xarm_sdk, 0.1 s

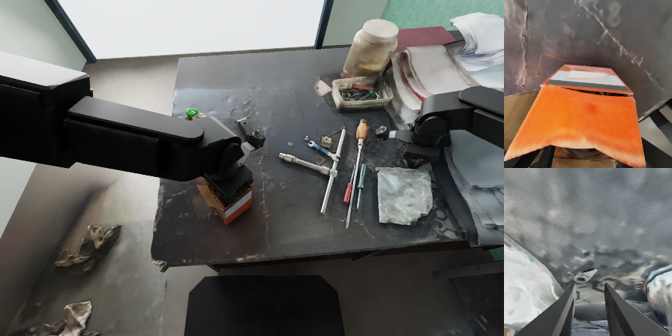R 543 -412 18, -12 -26 -96, 90 -44 1, 30. L 431 87 96, 0 0 -100, -71 -70 0, 54. Base. Camera 217 27 547, 50 1 -86, 0 -100 -2
right.set_servo_cartesian([543.3, -411.5, 18.1, 179.4, 16.6, 63.4])
right.set_gripper_position(253)
left.set_servo_cartesian([431.1, 87.3, 95.8, 180.0, -0.3, -45.6])
left.set_gripper_position(460)
base.move(0.0, 0.0, 0.0)

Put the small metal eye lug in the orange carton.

right.set_servo_cartesian([541.4, -412.0, 13.2, 179.7, 16.6, 63.6])
left.set_servo_cartesian([431.0, 87.5, 95.8, 180.0, -0.2, -45.6])
left.set_gripper_position(113)
base.move(-0.1, 0.0, 0.0)
